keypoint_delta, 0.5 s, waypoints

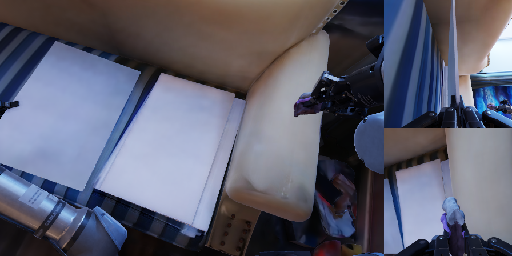R 285 489 282, -37 91 20, 80 42 -43, 20. L -636 776 447, 93 9 36, 11 -99 -4, 6. Camera 875, 1 91 42, 100 -1 0

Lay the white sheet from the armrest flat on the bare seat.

R500501500517508493485491510 L497527510504480498492540502
